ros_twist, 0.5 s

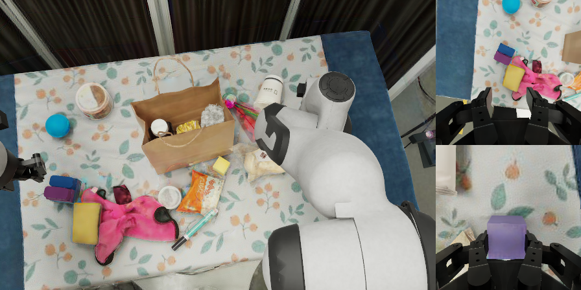R 515 -287 47, 0 0 -100, -16 -99 0, 44. L 377 318 323, 0 0 -100, 26 -97 0, 48. Camera 203 -45 1143, 26 -1 -96, -6 -100 0

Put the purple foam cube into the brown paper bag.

right_twist: {linear: {x: 0.008, y: 0.039, z: 0.186}, angular: {x: 0.01, y: 0.05, z: 0.09}}
right_gripper: {position: 0.004}
left_twist: {linear: {x: 0.000, y: 0.000, z: 0.000}, angular: {x: 0.00, y: 0.00, z: 0.00}}
left_gripper: {position: 0.048}
